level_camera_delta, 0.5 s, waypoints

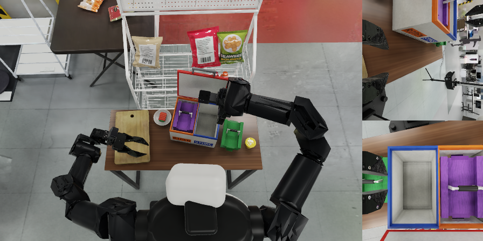R 171 1130 467, -7 100 1, 19 0 98, 27. L -190 1238 347, 89 41 -17, -19 0 -98, 47. Camera 1347, -1 93 38, 100 1 0

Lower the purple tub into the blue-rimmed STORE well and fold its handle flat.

R339473544502501515501 L500500500500500500501
